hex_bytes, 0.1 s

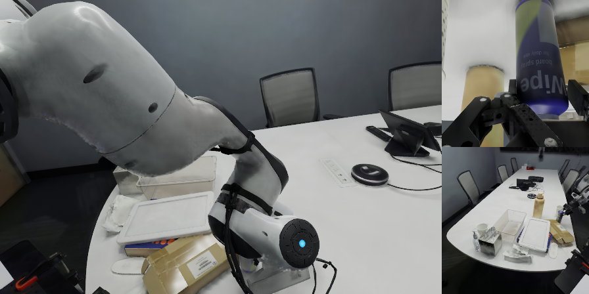R 8 545 464, -22 73 65, -95 -1 -30, 60. Camera 658, -5 46 88, 99 11 0

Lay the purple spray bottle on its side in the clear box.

7FA8037FB7FD7F9807CAB
